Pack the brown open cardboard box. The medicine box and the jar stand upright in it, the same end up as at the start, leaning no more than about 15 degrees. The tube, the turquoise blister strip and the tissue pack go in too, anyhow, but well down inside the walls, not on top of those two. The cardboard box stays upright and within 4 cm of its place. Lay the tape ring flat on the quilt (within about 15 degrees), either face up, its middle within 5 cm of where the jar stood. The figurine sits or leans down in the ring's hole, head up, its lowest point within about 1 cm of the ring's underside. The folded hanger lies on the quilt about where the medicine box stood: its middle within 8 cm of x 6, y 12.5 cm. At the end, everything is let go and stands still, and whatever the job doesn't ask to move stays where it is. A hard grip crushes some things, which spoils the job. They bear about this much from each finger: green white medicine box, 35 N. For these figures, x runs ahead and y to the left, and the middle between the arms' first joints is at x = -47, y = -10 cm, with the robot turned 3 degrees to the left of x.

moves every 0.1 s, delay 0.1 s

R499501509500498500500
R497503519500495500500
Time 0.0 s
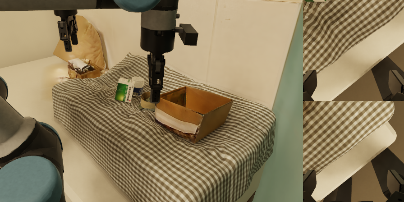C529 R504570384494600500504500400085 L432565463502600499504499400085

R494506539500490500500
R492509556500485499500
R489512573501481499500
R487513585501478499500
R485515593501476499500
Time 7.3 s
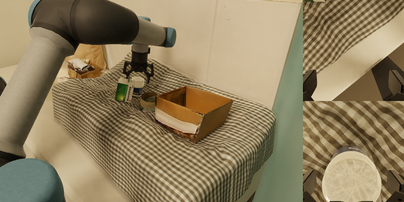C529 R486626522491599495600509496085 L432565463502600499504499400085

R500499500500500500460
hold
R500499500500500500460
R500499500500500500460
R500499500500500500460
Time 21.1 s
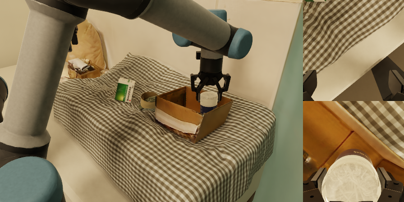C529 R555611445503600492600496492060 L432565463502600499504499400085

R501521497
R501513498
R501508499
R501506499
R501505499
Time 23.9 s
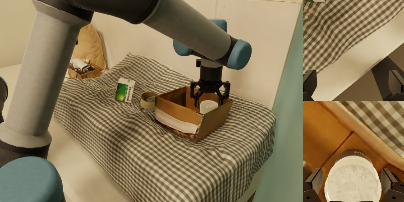C529 R555614444502600491600497492071 L432565463502600499504499400085

R491428511500503499500
R483423516500505499500
R467437527498515499500
R454451535496525499500
R439468545494534499500
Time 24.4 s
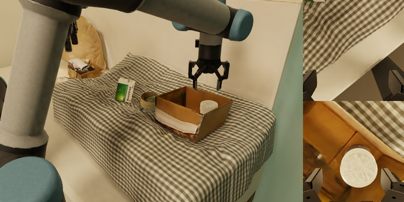C529 R550595450501600490599497485071 L432565463502600499504499400085

R428480552492540498500
R420489557491544498500
R416495560491546498500
R414500561491547498500
R413504561491548499500
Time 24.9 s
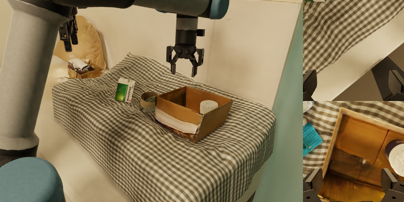C529 R528590466497598482583493445071 L432565463502600499504499400085

R413510561490549499500
R413515561490549499500
R413520561490550499500
R413522561490550499500
R417523559490548499500
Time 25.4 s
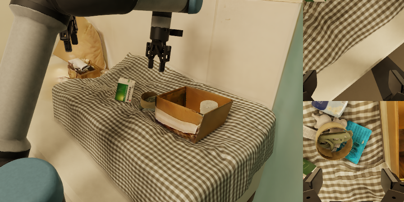C529 R502594485487596477545485412071 L432565463502600499504499400085

R421523556491545499500
R435519546492537499500
R447516537494530500500
R465511525496520500500
R479507515497512500500
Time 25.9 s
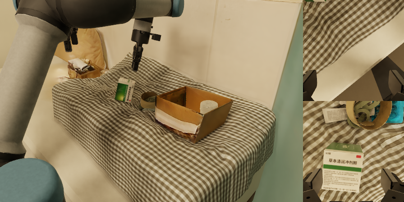C529 R483599499479595476509478403071 L432565463502600499504499400085

R489504508498507500500
R495502504499503500500
R498501501
hold
hold
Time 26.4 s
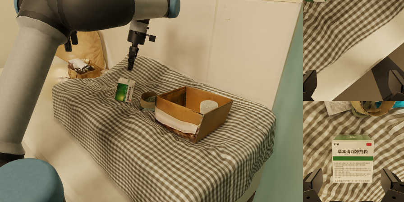C529 R479600501477594476501476403071 L432565463502600499504499400085

hold
R498509497500500500515
R496518495501500500515
R494529492501500499515
R492537489501500499515
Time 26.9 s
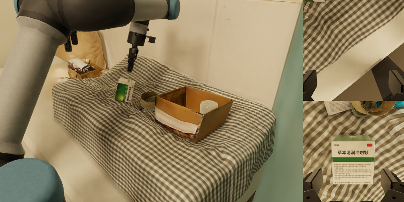C529 R478603501477594476501476403082 L432565463502600499504499400085

R491537489
R491536489
R492530490
R493525492
R496516494
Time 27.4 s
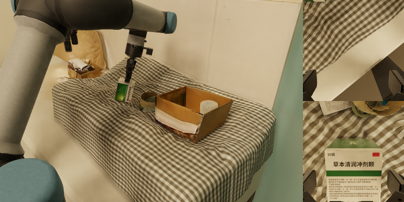C529 R476615498477594477501476403085 L432565463502600499504499400085

R497509496
R499503498
hold
R500497499
R500497499
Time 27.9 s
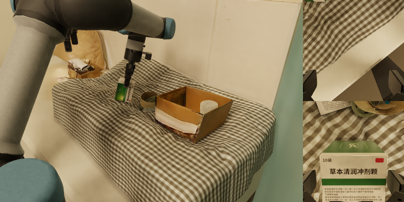C529 R475618497477594477501476403085 L432565463502600499504499400085

R500497499
R500497499
R500498500
hold
hold
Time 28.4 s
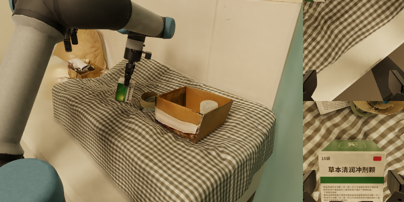C529 R475617497477595477501477403085 L432565463502600499504499400085

hold
hold
R501500500500500500478
R501500500500500500478
R501500500500500500478
hold
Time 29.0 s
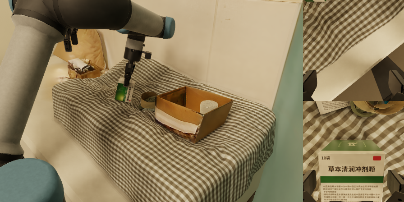C529 R475617497478595477501477403073 L432565463502600499504499400085

R500500500500500500490
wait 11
R503490503
R505480505
R508459507501499500500
R511442508501497500500
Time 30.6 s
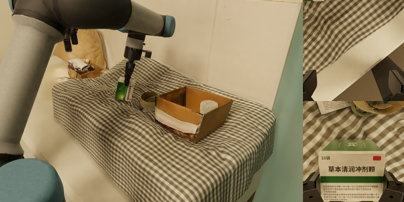C529 R475614498478595477501477403064 L432565463502600499504499400085

R512426505502494499500
R512413502503491499500
R520415489504487498500
R529420477505484497500
R542440460506482497500
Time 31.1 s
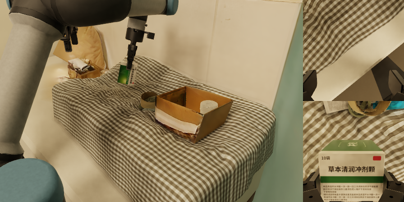C529 R480592498480595478509479403064 L432565463502600499504499400085

R553458447506480497500
R562475436506478496500
R567486428506477496500
R571493423507477496500
R572496421507477496500
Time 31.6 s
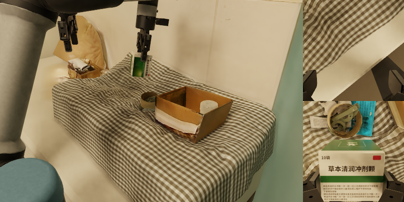C529 R497582481489597481530485406064 L432565463502600499504499400085

R573498419507477496500
R573499419507477496500
R573499419507477496500
R573499419507476496500
R570499422506477496500
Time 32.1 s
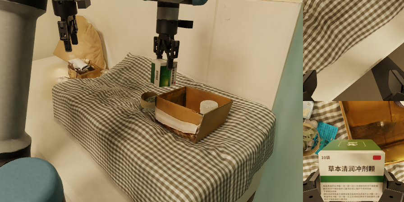C529 R519581457497599486551490415064 L432565463502600499504499400085

R567499425506478496500
R555500438505482497500
R545500450504486497500
R530500466502491498500
R518500479501494499500
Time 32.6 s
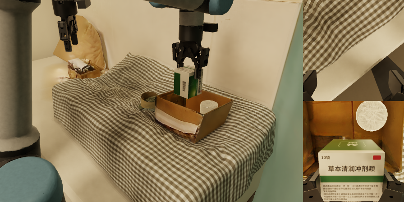C529 R536581438502600492567492426064 L432565463502600499504499400085

R509500488501497500500
R504500494
R502501497
hold
hold
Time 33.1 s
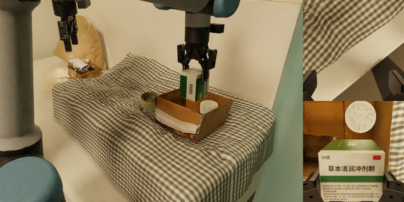C529 R539581435502600492569493428064 L432565463502600499504499400085

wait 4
R500509499
R500519499
R501537497
R501553496
R502566495
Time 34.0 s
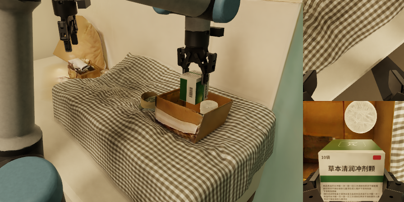C529 R539585435503600493569493428064 L432565463502600499504499400085

R502574494
R502570494
R502564495
R501552495
R501542496
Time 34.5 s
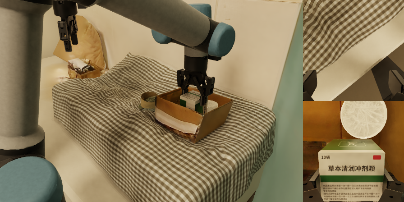C529 R539606433503600493569493428064 L432565463502600499504499400085

R500529497
R500520498
R500512499
R500508499
R500505500
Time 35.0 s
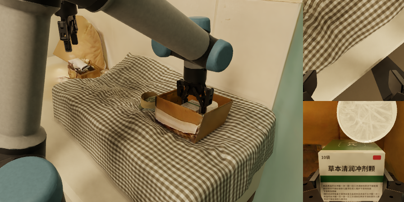C529 R539612433503600493569493428064 L432565463502600499504499400085

R500504500
R500504500
R500503500
hold
hold
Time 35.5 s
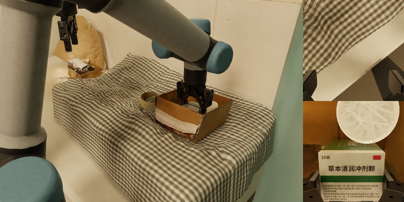C529 R539613432502600493569493428064 L432565463502600499504499400085

hold
hold
hold
R500499500500500499511 L500500500500500500460
R500499500500500499511 L500500500500500500460
R500499500500500499511 L500500500500500500460
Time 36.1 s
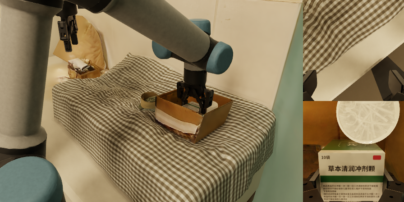C529 R540613432502600493569493428064 L432565463502600499504499400085

R500499500500500500511
L500500500500500500462
L500500500500500500476
L500500500500500500490
L500500500500500500491
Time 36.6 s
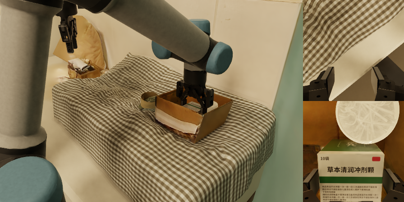C529 R539613432503600492569493428075 L432565463502600499504499400039

hold
hold
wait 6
R500491500
R500483501
R499464502 L506503501500494500500
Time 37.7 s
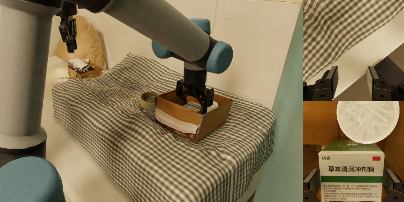C529 R539612433502600493569493428075 L432565463502600499504499400036

R498449504 L513506503500488500500
R499435502 L527512506499476499500
R500426500 L538518509499466498500
R508427486 L550523511498456498500
R515431474 L558527513498449498500
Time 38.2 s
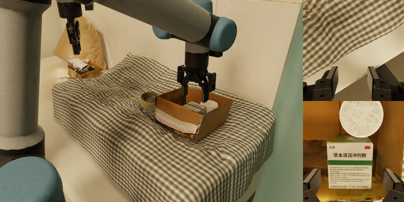C529 R540597433502600493569493428075 L437568464502600499521499402036

R523444461 L563530514498444498500
R528455452 L566531514498442497500
R526468455 L567531514498441497500
R522477460 L568531514498440497500
R515486472 L569531515498440497500
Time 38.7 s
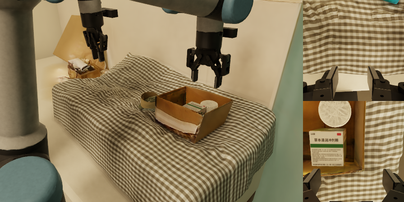C529 R546581422502600493569493428075 L455577469505600500570496429036

R509492482 L569531515498440497500
R505496490 L569531515498440497500
R503498495 L569532515498440497500
R501500498 L568532515498440498500
L568533515498440498500
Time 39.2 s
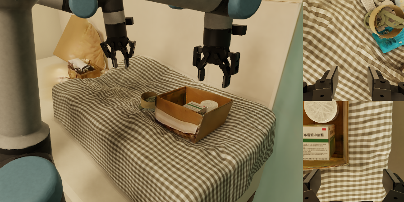C529 R549578417502600493569493428075 L478587473508600502599493491036

L567537515498440498500
L567541515498440497500
R499501502 L565547515499443497500
R499501502 L563553514499445497500
L552548512499455498500
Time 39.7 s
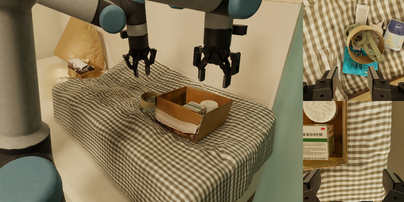C529 R549578416503600492569493428075 L497599478508600505586491550036

L542542509499464499500
L528530506499476499500
L518519504500486499500
L510510502500492500500
L506505501500496500500
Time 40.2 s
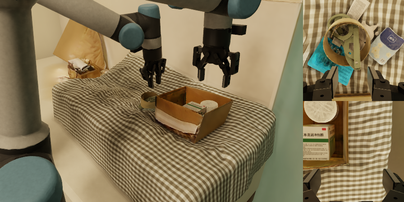C529 R549578417503600493569493428075 L507609480507600506567490573036

L503502500
L502501500
hold
hold
hold
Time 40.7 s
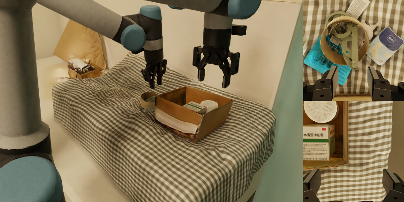C529 R549578417502600492569493428075 L508609480507600506566490575036

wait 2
L501510499
L502520497
L503531498
L503539499
L502538500
L501536501
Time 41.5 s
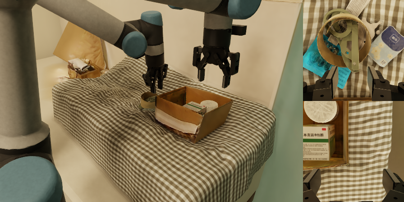C529 R549578417502600493569493428075 L509617480507600506566490574036

L500526501
L500517501
L499510500
L499506500
L498504500
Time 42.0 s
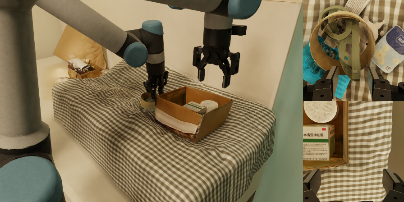C529 R549578417502600493569493428075 L510622480507600506566490574036

L498503500
L498502500
hold
hold
hold
